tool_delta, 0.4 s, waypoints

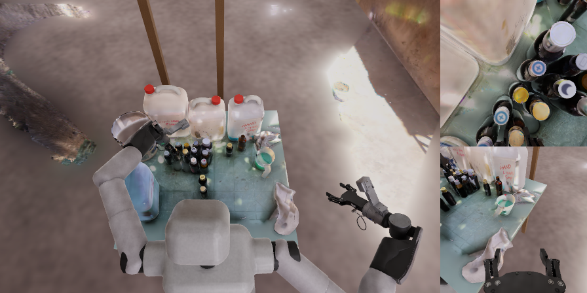R 479 998 352, -43 58 69, 85 2 52, 70. L -260 1199 654, 18 97 13, 59 0 -81, 27. Camera 1298, -1 87 49, 100 1 0

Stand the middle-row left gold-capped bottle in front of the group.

L492532482499500503473
